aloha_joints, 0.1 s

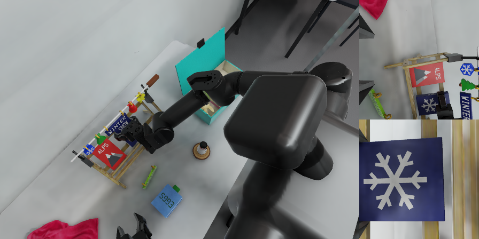R joints 120 -179 -76 -55 78 9 55, 581 49 119, 80 -2 -60, 2 100 -1, 92. L joints 89 60 30 -136 50 -5 16, 264 327 207, 80 -22 -56, -25 -97 2, 59. Camera 135 202 989, 26 -35 -90, -81 -58 0
[1.552, 1.054, 0.521, -2.372, 0.866, -0.085, 0.279, 0.56, 2.101, -3.130, -1.329, -0.966, 1.357, 0.157, 0.961, 0.86]

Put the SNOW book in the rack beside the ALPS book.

[1.552, 1.054, 0.521, -2.372, 0.866, -0.085, 0.279, 0.57, 2.182, -3.130, -1.464, -0.936, 1.485, 0.099, 0.952, 0.76]
